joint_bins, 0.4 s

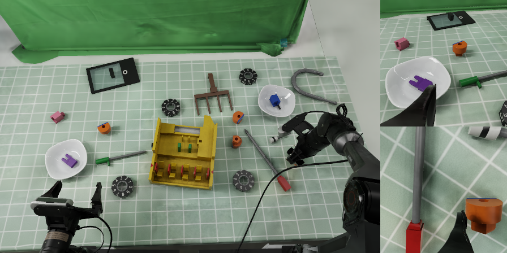R joints -12 100 -55 5 49 -49, 300 -338 44, 4 4 -100, 60 -80 -1, 59. L joints -1 0 3 0 22 3, 176 294 125, 94 -2 -34, -4 -100 -4, 100. Camera -1 -1 860, 44 0 -90, 0 -100 0

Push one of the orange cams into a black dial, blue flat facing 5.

128 135 132 129 117 127 148 128 128 128 128 128 128 255
